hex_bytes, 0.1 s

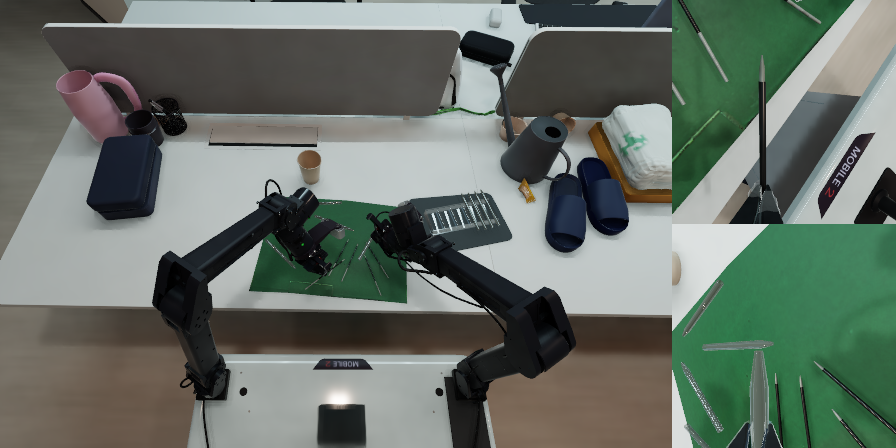R 103 857 455, -38 74 55, 65 64 -41, 9. L -34 843 345, 45 85 -26, 56 -50 -66, 2. Camera 958, 0 87 49, 100 0 0

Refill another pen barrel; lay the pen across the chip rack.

7FC8117E882D89F896FFF81880280B800800800FFF
